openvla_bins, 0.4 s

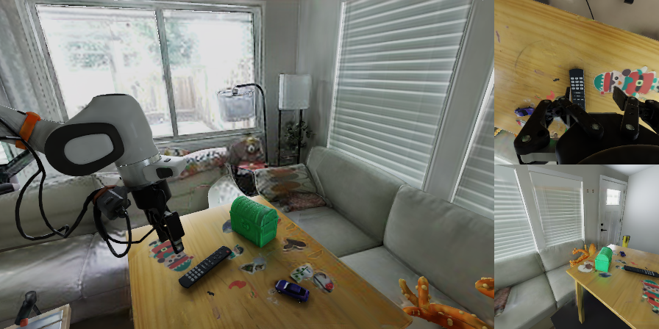R -178 189 573, 22 92 31, -67 -9 74, 75. Camera 480, -2 -93 -37

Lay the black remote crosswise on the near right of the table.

166 130 138 133 111 147 163
